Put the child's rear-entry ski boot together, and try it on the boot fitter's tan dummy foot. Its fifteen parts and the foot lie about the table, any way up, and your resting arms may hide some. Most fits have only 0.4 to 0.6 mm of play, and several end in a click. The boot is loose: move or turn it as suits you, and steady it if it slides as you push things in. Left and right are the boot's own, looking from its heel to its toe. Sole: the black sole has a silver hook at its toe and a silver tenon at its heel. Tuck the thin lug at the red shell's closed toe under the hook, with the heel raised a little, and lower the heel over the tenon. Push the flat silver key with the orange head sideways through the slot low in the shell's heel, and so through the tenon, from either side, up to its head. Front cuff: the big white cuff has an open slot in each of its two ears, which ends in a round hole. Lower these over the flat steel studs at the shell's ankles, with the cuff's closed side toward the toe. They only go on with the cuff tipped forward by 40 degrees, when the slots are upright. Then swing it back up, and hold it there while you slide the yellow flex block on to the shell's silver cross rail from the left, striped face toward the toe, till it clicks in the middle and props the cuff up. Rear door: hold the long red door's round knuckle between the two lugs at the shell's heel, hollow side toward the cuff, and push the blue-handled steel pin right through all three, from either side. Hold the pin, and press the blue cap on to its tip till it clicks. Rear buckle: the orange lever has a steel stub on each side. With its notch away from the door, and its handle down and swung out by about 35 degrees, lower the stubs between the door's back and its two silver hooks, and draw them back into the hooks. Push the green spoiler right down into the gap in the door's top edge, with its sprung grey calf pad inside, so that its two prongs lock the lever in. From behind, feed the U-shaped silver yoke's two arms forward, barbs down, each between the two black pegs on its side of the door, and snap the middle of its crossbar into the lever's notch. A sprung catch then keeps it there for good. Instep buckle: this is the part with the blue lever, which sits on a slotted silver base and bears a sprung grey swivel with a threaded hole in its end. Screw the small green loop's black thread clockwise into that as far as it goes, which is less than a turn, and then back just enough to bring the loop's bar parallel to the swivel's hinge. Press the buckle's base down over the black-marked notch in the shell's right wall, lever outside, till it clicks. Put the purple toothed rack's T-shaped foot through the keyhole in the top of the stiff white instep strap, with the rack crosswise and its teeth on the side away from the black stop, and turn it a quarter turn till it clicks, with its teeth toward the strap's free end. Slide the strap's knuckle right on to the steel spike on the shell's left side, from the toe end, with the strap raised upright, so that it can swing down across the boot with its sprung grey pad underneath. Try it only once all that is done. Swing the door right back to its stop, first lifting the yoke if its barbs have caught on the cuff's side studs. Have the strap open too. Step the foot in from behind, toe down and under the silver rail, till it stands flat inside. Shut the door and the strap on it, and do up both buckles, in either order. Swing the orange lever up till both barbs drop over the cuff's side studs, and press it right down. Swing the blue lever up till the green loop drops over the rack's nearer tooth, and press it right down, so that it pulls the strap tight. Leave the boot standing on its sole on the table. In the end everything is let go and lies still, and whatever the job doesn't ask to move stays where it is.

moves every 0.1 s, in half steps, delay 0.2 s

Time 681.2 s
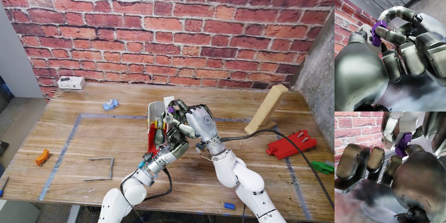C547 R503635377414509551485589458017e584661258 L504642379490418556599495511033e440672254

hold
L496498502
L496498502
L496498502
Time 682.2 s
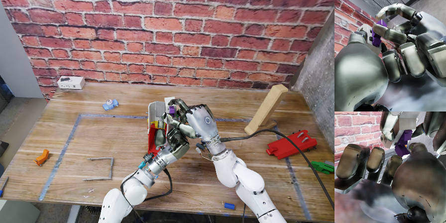C547 R503634376414509551485590459028e585661258 L504642379490418556599495511033e440672254

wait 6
R525496486
R552494472500500498500
R568494465502500494500
R546498475
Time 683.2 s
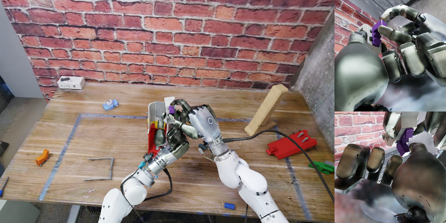C547 R510633373414509551485590459028e588660255 L504642379490418556599495511033e440672254

R548500476503496484500
R558498474506492473500
R549496486506496477500
R523504492505498482500 L495486510511498513490
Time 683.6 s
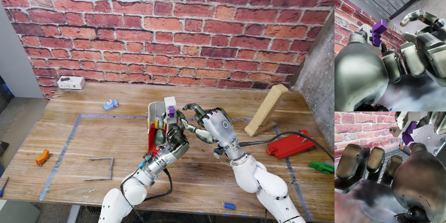C547 R520632368414517548496592461028e596655252 L504642379490418556599495511033e439672255

R505512490503498482500 L489470521520496525490
R505514490503498480500 L482458527526494528490
R505512490503496480500 L484452527530496528490
R499516490503496480500 L488452525530496528490
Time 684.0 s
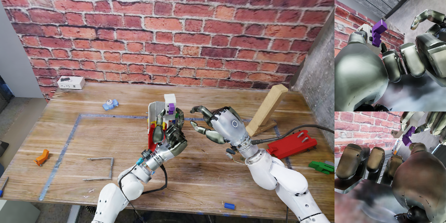C547 R522634366416526547508592463028e602649251 L503637382501410544599509514033e435671261

R495518492503496480500 L488452525530496528490
R491516493505496480500 L488452523530496528490
R494516494505498480500 L488452523530496528490
R492518495503498480500 L490452523530494526490
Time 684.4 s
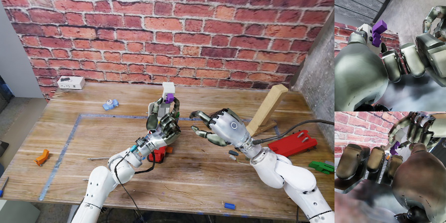C547 R521639364419537546521591465028e605646251 L500628387518405525595524520033e429668271

R490520497503498480500 L491450521530496526490
R488522497503496480500 L493452519530496526490
R486520497505496480500 L495452518532496526490
R484522497505496480540 L497454516532496526490
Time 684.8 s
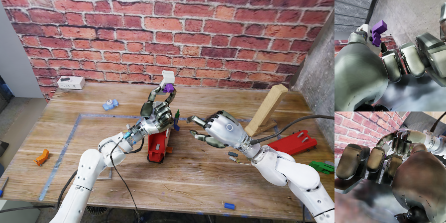C547 R520642363423546545533588466028e607644252 L499620389533406508590534528033e423664280

R482522497505498482540 L499456516532496526490
R482524499503498482540 L501458516532498526490
R482524499503498480531 L503460518530498526490
R484524499505498480519 L503464518530498526490
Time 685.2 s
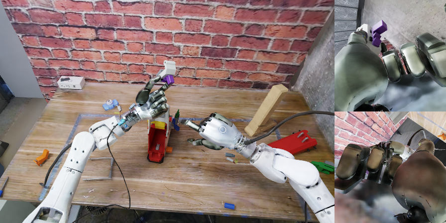C547 R516649363430556545546583469082e608642253 L499611392551415487581542540033e417656291

R484522499505496482506 L503466518530498526490
R482524501505496482500 L507474520530498528490
R482524501505498480500 L510476521530498528490
R480524501507498481500 L512482523528498528490
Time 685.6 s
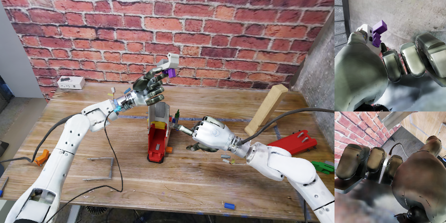C547 R514653363436563545556578471093e608641255 L500606395564428473574547549033e413649299

R480524501507498481500 L512486523526498530490
R480524503505498482500 L514494527526498530490
R478520504507496483500 L516498529526498530490
R478522504507496483500 L518508533524496532490
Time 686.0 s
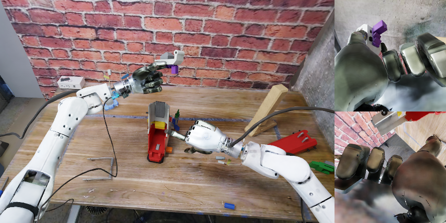C547 R511660363446570547568569475093e608641257 L503604400578452461562551560033e410638308

R476522502507498483500 L519514535522496532490
R476522502509498481500 L517522539520496533490
R476522502509496483500 L517528539521496535490
R476520504509496483500 L515536541521496535490
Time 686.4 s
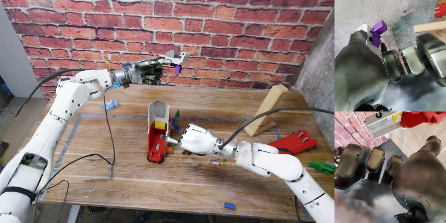C547 R508666363455574549577561479093e607641260 L507608406587477457548553570033e411629314

R476522504507498483500 L513540543521496535490
R474520502509498483500 L511548545519494535490
R472522502509496485500 L511550541519494535490
R472520504509496485500 L505556542519494535490
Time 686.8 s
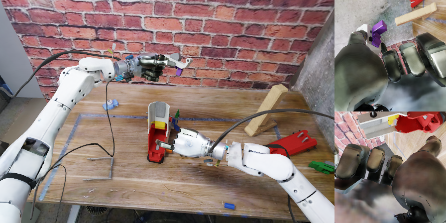C547 R504672364464577553584552483093e605642263 L509617414591505459532553579033e413621319

R474522506509498483500 L499558542519494535490
R480510503507498491500 L500536526511496519490
R478508502507498491500 L498536524511498519490
R478516506509498487500 L490554533516496527490
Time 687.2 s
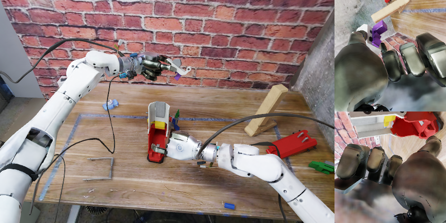C547 R501676365471577556589544486093e603644265 L509626421589527464520549585033e415616322

R478510502505498492500 L492542527512496521490
R478512504506498494500 L490540523511498519490
R480518507509498489500 L482552529516498525490
R480514503507498491500 L484544525512496521490
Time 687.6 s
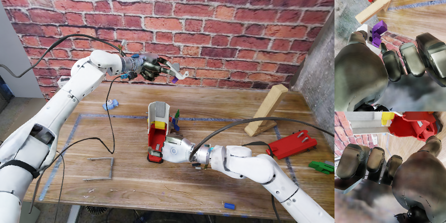C547 R499679366475577559591539488093e602645266 L507634425585541468512544589033e417614323

R478512506505498492500 L482546521512498521490
R479518512509500487500 L476552526518500525490
R480514507507500489500 L478546522514498521490
R478516506505498492500 L475550518512498521490
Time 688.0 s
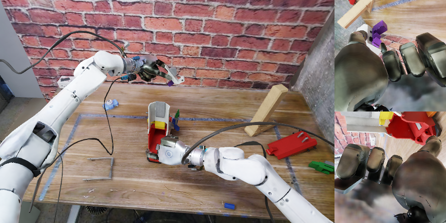C547 R496684367482575563595531490093e599647269 L502645431576559475504534594033e418613324

R479518512507498489500 L467556520516500525490
R481518509505500492500 L469548518514500521490
R481518511505500490500 L465552515514502521490
R485524517505502488500 L461556515516504525490
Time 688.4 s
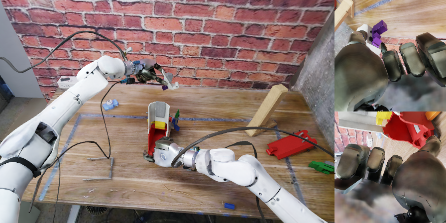C547 R493689369487574566597524492093e596648271 L497654434567572481500525597033e418614323

R485520517505502490500 L461552513514502521490
R483520517505500490500 L459554509512504521490
R483524519505502488500 L456560507514506523490
R485522517503502490500 L456562505512506521490
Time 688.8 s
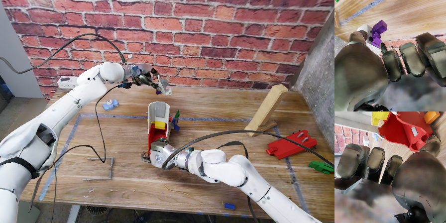C547 R492694372495573569598516491093e592650274 L491663436554583487500515599033e417614323

R487518517503502490500 L456560499512506521490
R494520523503502490500 L452566496512508521490
R492518525501502490500 L455566491510508521490
R493510517502502494500 L469546494505504514490
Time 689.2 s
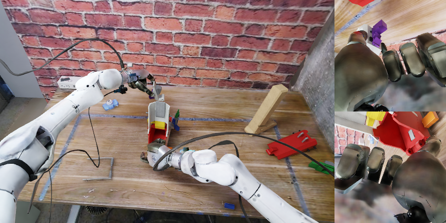C547 R491698375501572570599510489093e589651277 L484672437543590492504507600033e415615322

R493504515502502494500 L475538492503504510490
R495508512502502494500 L477534490505506510490
R493508515 L473538490503506510490
R493506511502502496500 L477534492503504508490
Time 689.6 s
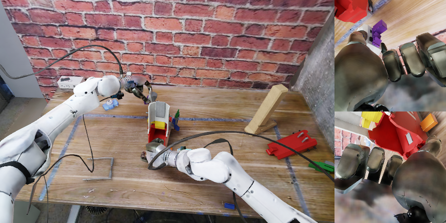C547 R491701378505572570599505488093e586651279 L479679435535594494507504600033e413617321

R495502510 L484526495502504506490
R493500509 L484522495502504506490
R497500508502500498500 L486520495502502506490e498514494
R496500506 L486520495e498514494
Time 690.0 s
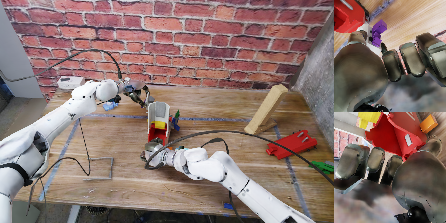C547 R491703379508571570599502487093e584651281 L475684434529595495511502599033e412618320

R494500506502500496500 L489518493500502502490
R497502508 L488518495
R494498506 L490514499500502504490
R496496504 L492510501
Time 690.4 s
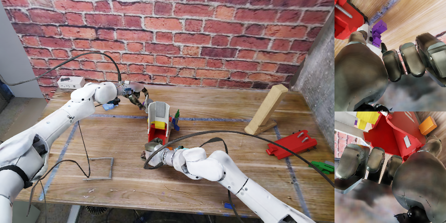C547 R491704380509571570599501486093e584651281 L474686433528596495512502599033e412619320

R494494502 L496506500
R494494502
R496496502
R496498502
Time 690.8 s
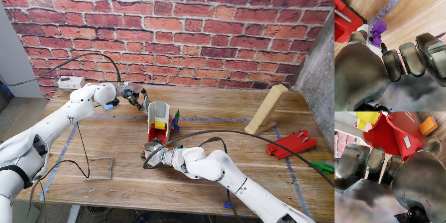C547 R491704380509571570599500487093e583651282 L473688433527596495512502599033e412619320

R496498502
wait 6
R499512514500506500500 L506508500502502500490
R498524524502512500500 L512516499502504500490
R495522516500508500500 L510516497
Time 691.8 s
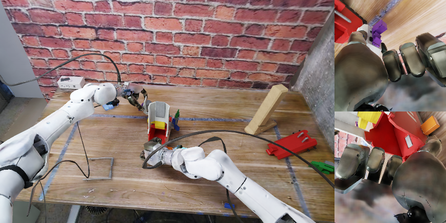C547 R490704382510570570599501485093e582652282 L473688433527596495512501599033e413619320

R495522508 L508518495498504500490
R499522512 L506516496
R503518516500502500500 L504514498
R501514514 L504510500500502500490
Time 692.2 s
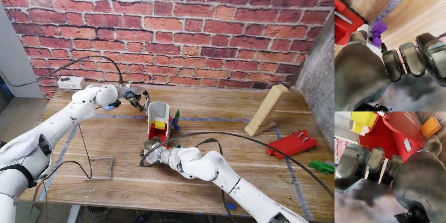C547 R490709385513570570598500482093e579653283 L475691433527596494515502599033e415620321

R499510508 L504510498
R498504502500500500487 L504510496
R500500500500500500487 L504512496500502498490
R500500500500500500495 L506516494
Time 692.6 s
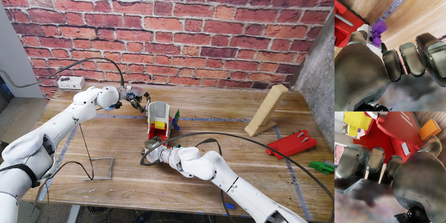C547 R490711387513570570598500481085e578653284 L476692433527596494517501599033e417620321

L504518494
R500500500500500500460 L502512496
R500500500500500500460 L500508496
R500500500500500500460 L500506496
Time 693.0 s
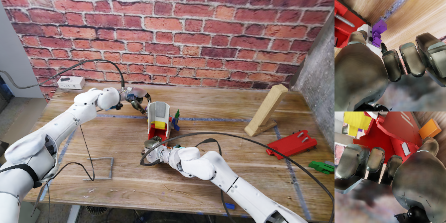C547 R490711387513570570598500481074e578653284 L477694432527596494517501599033e418621321

R500500500500500500460 L500506498
R500500500500500500460 L496504498
L498504498
L498504498
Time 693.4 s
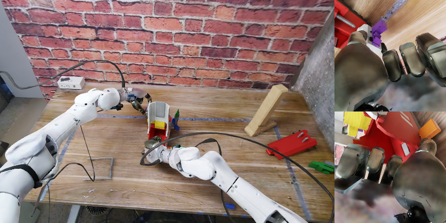C547 R490711387513570570598500481074e578653284 L477694432527596494517501598033e418621321

L498504498
L498504498
L498504498
L498504498
L498504498
L498504498
L498504498
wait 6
L498500498500502500490
L496500494498504500490
L493500490
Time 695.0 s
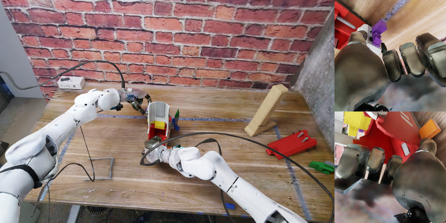C547 R490711387513570570598500481074e578653284 L477695431527596494518502598033e418621321

L497498490
L501496490
L499502488
L497500486
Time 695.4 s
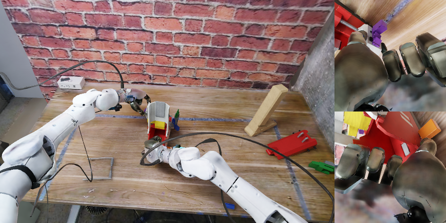C547 R490711387513570570598500481074e578653284 L476695430527596493519502598033e416621320

L497500488
L497500492
hold
hold
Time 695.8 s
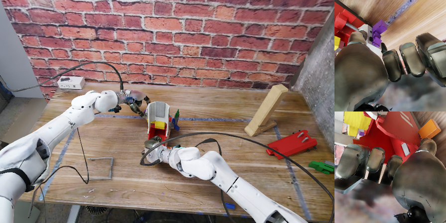C547 R490711387513570570598500481074e578653284 L476695428527596493519502598033e412622319

hold
hold
L497500490
L497500480
L494502476
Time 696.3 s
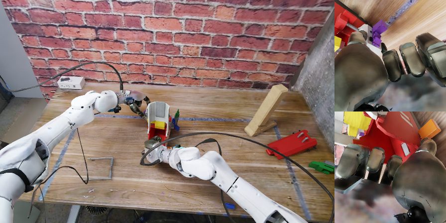C547 R490711387513570570598500481074e578653284 L476695426527596493519502598033e410622317

L496502478
L497500482
L497500484
L497500484
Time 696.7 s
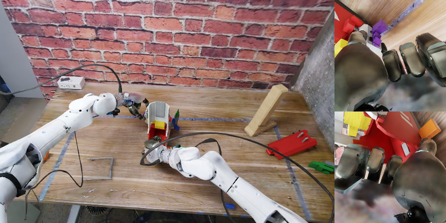C547 R490711387513570570598500481074e578653284 L475695423527596493519502598033e405623315

L497500484
L497500488
L500502494
L502502496
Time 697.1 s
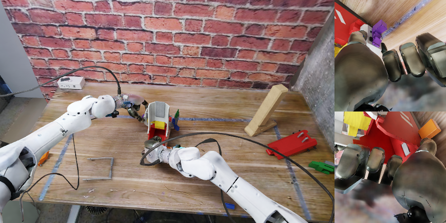C547 R490711387513570570598501481074e578653284 L474695421527596493518502598033e403623313

L502502496
L502502496
L502502496
L502502498
L502502498
L502502498
L504500498
L504500498
L502502498
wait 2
L498504500497500490490
L494508502494500478490
L492510503494500474490
